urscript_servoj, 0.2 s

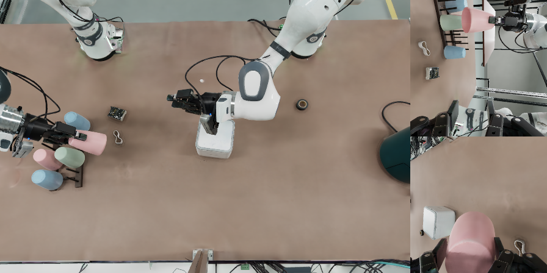R joints -11 11 6 -115 50 116 -33, 592 -412 262, 5 69 -72, 6 -72 -69, 64. L joints -20 30 -23 -101 -89 127 37, 464 -90 305, -21 -95 -22, -1 -22 98, 40. Camera 873 34 1054, -35 -1 -94, 0 100 -2
servoj([-0.1851, 0.1909, 0.0994, -2.0110, 0.8736, 2.0270, -0.5841]) # right
rq_move(62) # right
servoj([-0.3560, 0.5232, -0.4050, -1.7591, -1.5577, 2.2216, 0.6517]) # left
rq_move(135) # left

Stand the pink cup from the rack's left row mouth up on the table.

servoj([-0.2133, 0.0896, 0.1109, -2.1810, 1.0853, 1.9960, -0.7164]) # right
rq_move(180) # right
servoj([-0.3841, 0.6795, -0.4334, -1.6050, -1.6128, 2.1994, 0.7218]) # left
rq_move(134) # left
